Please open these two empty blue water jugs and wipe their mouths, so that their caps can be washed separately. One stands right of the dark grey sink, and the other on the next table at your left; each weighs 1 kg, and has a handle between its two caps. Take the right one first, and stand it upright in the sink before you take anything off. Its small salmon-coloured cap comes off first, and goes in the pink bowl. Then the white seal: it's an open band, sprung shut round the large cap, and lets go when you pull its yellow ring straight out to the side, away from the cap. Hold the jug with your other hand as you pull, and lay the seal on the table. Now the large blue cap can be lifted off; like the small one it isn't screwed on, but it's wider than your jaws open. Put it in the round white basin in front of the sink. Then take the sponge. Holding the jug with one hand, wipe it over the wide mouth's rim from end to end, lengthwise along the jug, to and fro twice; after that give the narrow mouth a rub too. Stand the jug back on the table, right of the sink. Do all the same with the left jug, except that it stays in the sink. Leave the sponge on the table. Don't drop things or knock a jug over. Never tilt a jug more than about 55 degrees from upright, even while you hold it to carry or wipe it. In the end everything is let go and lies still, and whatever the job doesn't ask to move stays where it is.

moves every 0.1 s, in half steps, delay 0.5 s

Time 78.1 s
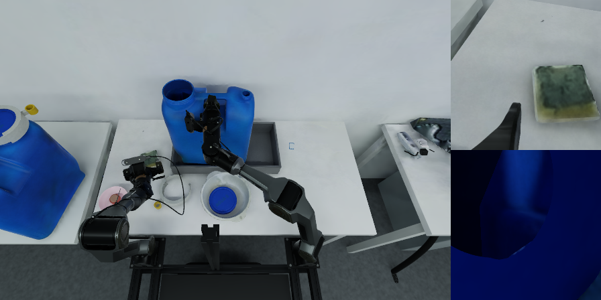C560 R489658396496502600500400502016 L416728364474555579596503529099

L495530547514502496500
L493526536509502499500
L497520523
L498514513
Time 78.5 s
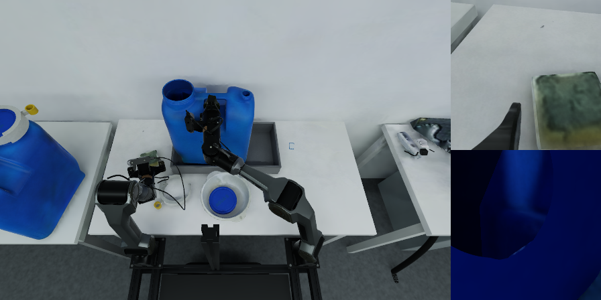C560 R489658396496502600500400502016 L415739373474545585596504527099

L500504507
L500498507
L500494507
L500494507
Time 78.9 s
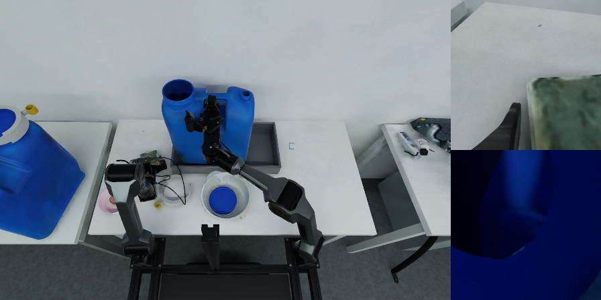C560 R489658396496502600500400502016 L414746379476541588596501526099

L499494505502500499477
L499494505502500499477
L500496504502500499487
L502496503
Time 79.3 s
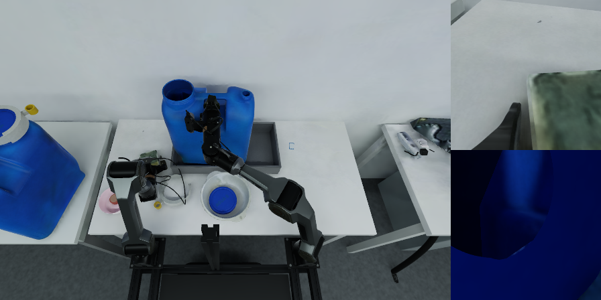C560 R489658396496502600500400502016 L414748379476541588597501526099

hold
hold
hold
L500498500500500500492
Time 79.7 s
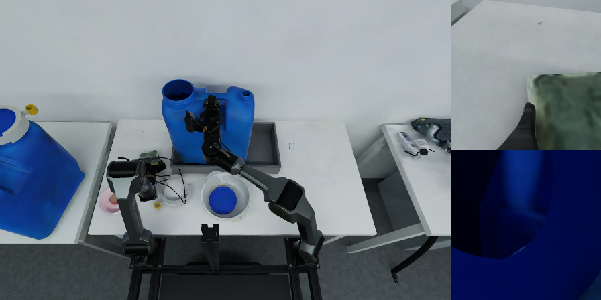C560 R489658396496502600500400502016 L413748380476540588597500526078

L500500500500500500492
L500500500500500500495
hold
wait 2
L500500500500500500489
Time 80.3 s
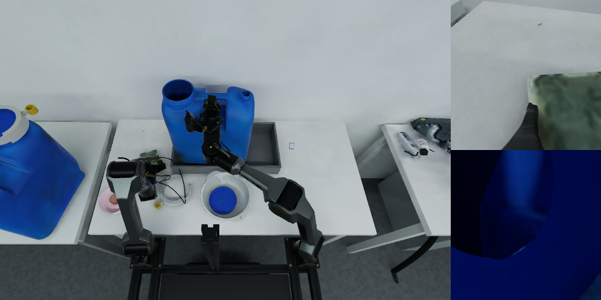C560 R489658396496502600500400502016 L413748380476540589597500526074

hold
hold
hold
hold
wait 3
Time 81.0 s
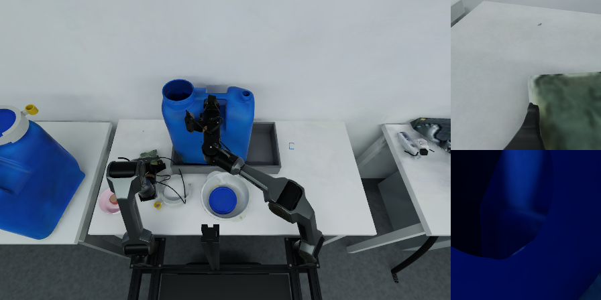C560 R489658396496502600500400502016 L413748380476540589597500526073

hold
R500500500499500494506 L502486496
R500500500500500488500 L501474495
R500500500501500478500 L503440489
R500500500501502469500 L502414483
R503502501500502468500 L501386474501500497490
R504506502501504465500 L500374468500502493490
R506510506498504473500 L498360469502504492490
R506514506499504478500 L493352472503504494490
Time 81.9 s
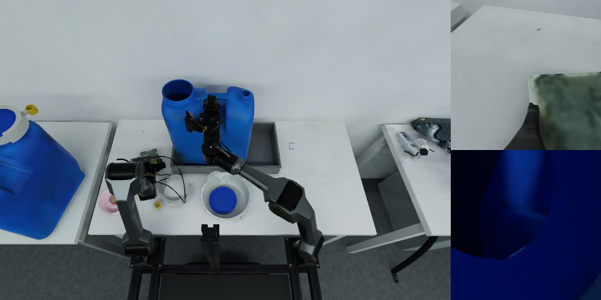C560 R489657396496502600499400502016 L414744381476539589597499526073

R506516506499504482500 L493342481503506498490
R506516506497504483500 L494334485501506502490
R504518507497504483500 L495334484499506505490
R504516507499504482500 L495334484495504507490
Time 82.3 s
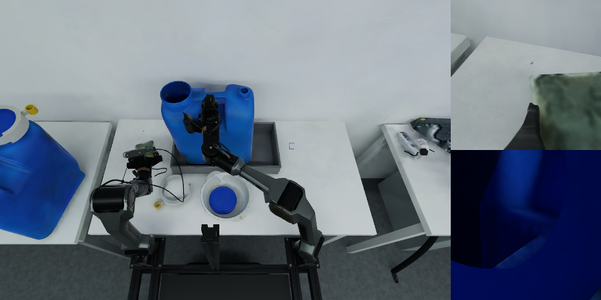C560 R488655395494501600490400501016 L414723378478536591597495525073

R504516507498504485500 L494340485491504508490
R504516507499504487500 L495342487489504509490
R504514507498504489500 L502354496487508510490
R503514505498502492500 L509364504486508508490
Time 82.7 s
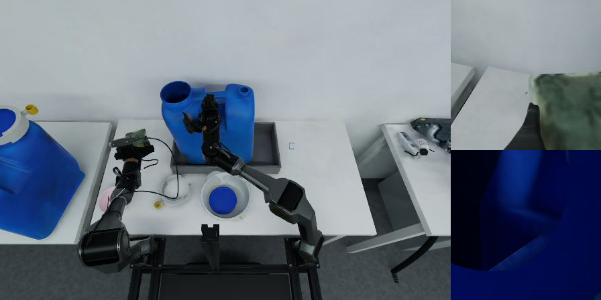C560 R488655395494501600489401500016 L414696376482533592597493522073

R503514505499502494500 L530388520484518505490
R503512505 L549412532481526499490
R503512505 L579444549481544499490
R503512505 L608464562484558496490
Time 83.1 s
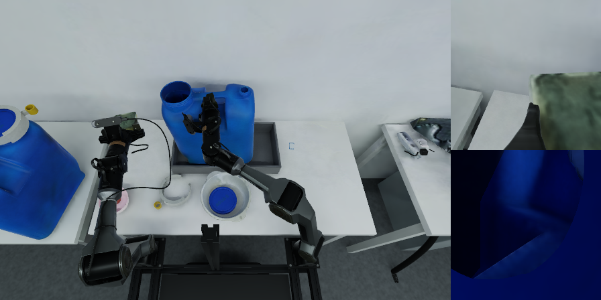C560 R488655395494501600485401500017 L413668375482535592598498520073

R503510505 L624482574490568494490
R502510503 L629490580494572494490
R502510503 L616494572501566495490
R499510503 L603494563504562495490
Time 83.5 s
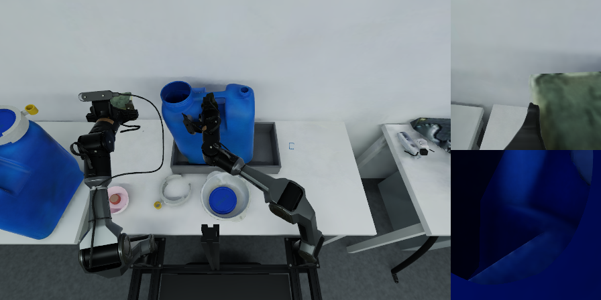C560 R488655395495501600484401500017 L417646378489539591599501511073

R498508501 L576496544505546497490
R496508500 L555496531505534497490
R496508500 L534500515503520498490
R497506499 L520502507501512497490
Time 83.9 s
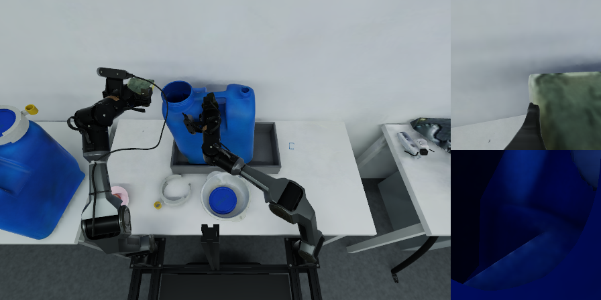C560 R488655395495501600483401500018 L434641390521544587597498477073

R497506499 L514504504499506498490
R496506500 L511502503
R496506500 L509504504
R496506500 L507506505
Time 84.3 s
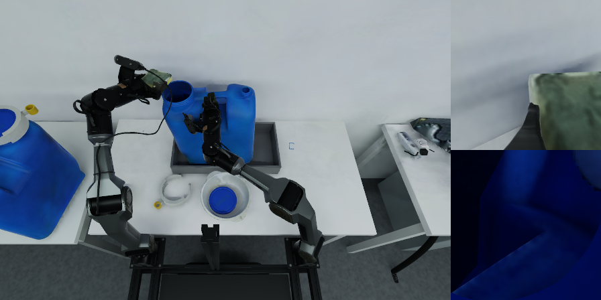C560 R489655396496501600483402500018 L444640397541541581590497456073

R497504499 L507506505
R497504499 L506504503
R497504499 L504500500
R498504501
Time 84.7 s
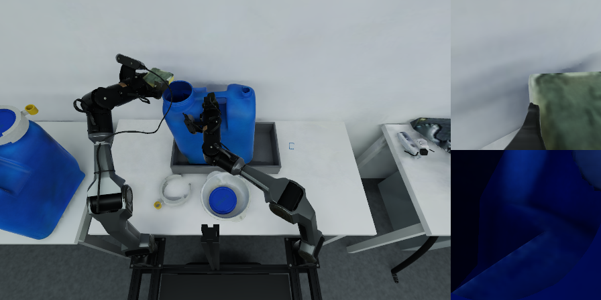C560 R489655396496501600483402500018 L446639397543540581589497454073

R498504501
R497504499
R497504499
hold
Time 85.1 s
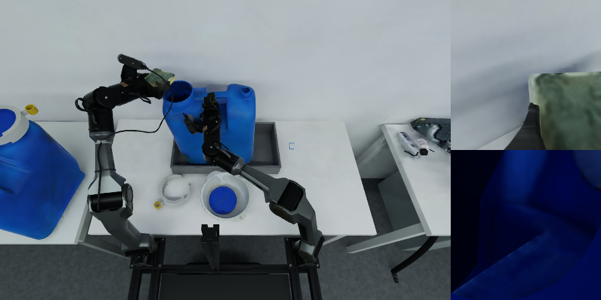C560 R489655396496501600483402500018 L446640398545541580588496453073

R497504499
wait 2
L499508498501500497490
L498516497
L495528496500498493490
L493530495501494490490
L491526496504494491490
L487522498504494491490
L490512494505494493490
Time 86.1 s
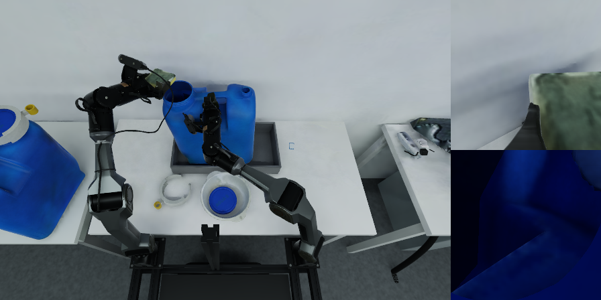C560 R489655396496501600483402500018 L447641398546541579587496452073

L492510493504496495490
L506506490504500495490
L519506489504504495490
L541502488503510498490
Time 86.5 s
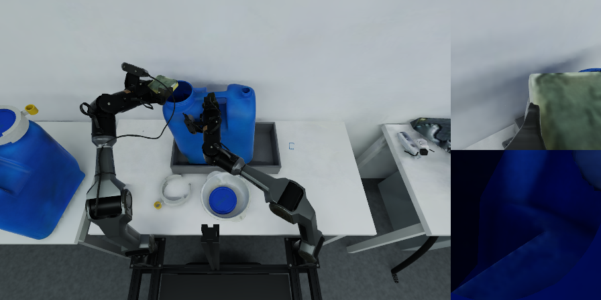C560 R489655396496501600483402500018 L448647397548539579587491452073

L562500487503516498490
L588500488503522501490
L602504489500526504490
L603506494498526508490
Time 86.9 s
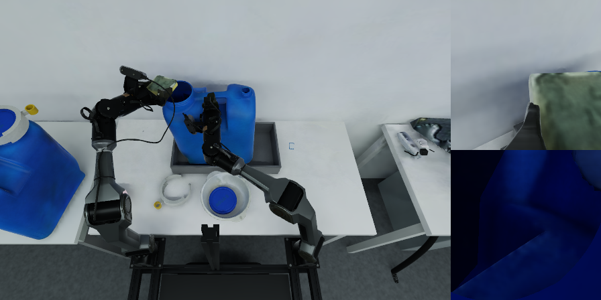C560 R489655396496501600482402500018 L448646396548534581587490453072

L592510500497522511490
L570514506494516513490
L556516509492512514490
L537518511490508510490
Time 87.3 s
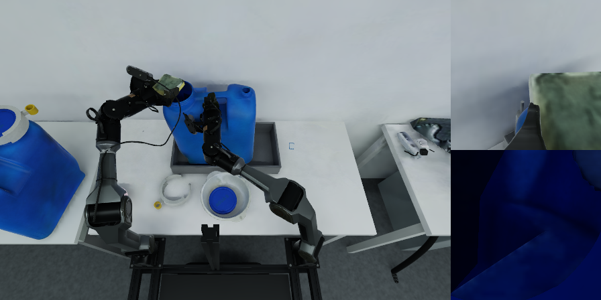C560 R489655396496501600482402500018 L456644395554530579584491446072

L521518513490504510490
L508516514489502509490
L500516516488500507490
L483516519488496507490
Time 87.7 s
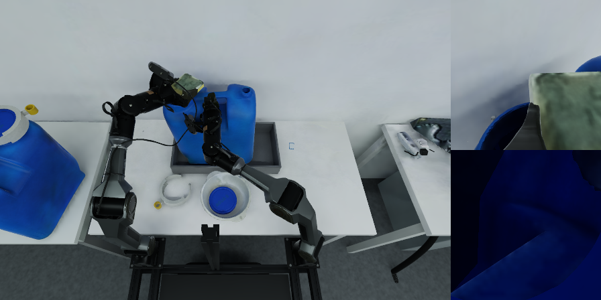C560 R489655396496501600482402500018 L471643395562532572576496436072

L470514520489492509490
L447514519491486508490
L428514519491480505490
L408516516492476502490
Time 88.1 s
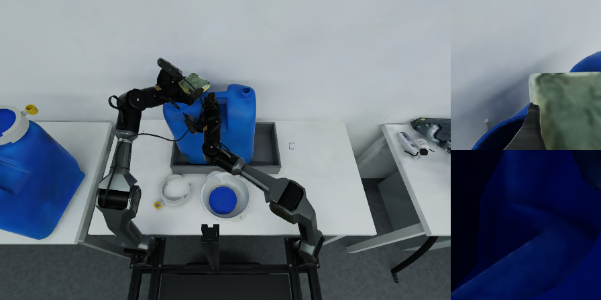C560 R489655396496501600482402500018 L475644396563538568574498433072

L396518512494472501490
L394520504496472498490
L397520502497474495490
L411520498500478493490
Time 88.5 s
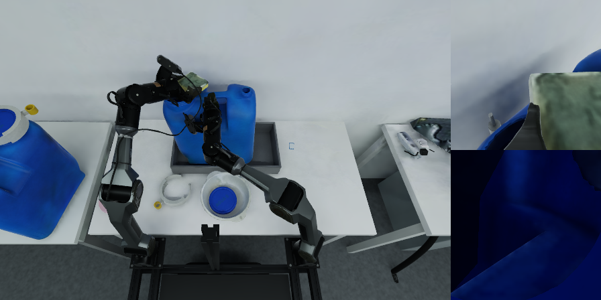C560 R489655396496501600482402500018 L472644398560542568575497434072

L425520495502482492490
L448514491505486493490
L463512489506490494490
R504500502 L477510488507494496490
